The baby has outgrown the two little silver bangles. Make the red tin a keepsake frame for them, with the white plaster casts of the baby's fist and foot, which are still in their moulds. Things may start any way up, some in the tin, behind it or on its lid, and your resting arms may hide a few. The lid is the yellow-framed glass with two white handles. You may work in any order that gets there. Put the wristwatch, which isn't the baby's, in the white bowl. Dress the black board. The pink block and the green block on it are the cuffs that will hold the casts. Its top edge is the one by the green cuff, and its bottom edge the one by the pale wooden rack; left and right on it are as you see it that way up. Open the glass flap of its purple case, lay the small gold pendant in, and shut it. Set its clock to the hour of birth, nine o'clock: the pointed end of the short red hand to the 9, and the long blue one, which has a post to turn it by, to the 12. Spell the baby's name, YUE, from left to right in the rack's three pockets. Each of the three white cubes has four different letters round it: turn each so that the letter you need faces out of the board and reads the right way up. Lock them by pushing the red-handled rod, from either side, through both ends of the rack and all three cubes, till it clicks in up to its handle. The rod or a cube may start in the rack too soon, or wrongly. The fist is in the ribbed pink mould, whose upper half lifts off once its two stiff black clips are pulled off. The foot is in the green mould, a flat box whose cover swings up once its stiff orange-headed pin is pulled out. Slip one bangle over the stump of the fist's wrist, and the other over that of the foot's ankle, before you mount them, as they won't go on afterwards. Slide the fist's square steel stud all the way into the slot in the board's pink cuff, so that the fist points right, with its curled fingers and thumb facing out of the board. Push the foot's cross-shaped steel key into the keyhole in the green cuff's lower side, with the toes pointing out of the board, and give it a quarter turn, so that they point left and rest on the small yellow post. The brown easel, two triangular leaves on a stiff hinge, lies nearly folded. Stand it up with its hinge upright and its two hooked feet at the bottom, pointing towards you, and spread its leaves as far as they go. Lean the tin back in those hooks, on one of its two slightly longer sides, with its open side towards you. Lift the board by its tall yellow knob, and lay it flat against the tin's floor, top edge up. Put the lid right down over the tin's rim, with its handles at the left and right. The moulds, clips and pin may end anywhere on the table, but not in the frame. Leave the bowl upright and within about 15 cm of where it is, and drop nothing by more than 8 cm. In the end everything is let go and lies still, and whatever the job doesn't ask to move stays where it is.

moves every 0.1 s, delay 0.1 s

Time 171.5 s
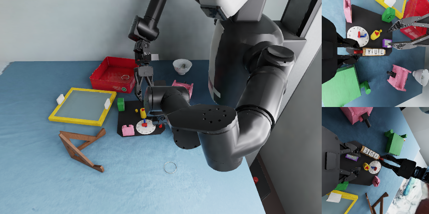C543 R482664436507582444416474452044e516552523 L501676409495587549599500510014e533581311

R505499515505484510500
R505498514506484510500
R505498514506484510500
R506497514506484509496
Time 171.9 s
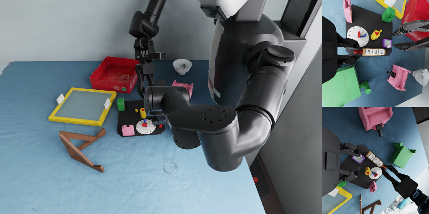C543 R484664443506587452435467432044e518548523 L501676409495587549599500510014e533581311

R506498516507484509500
R506498516507484509495
R506498516507484508500
R506498516508484508500
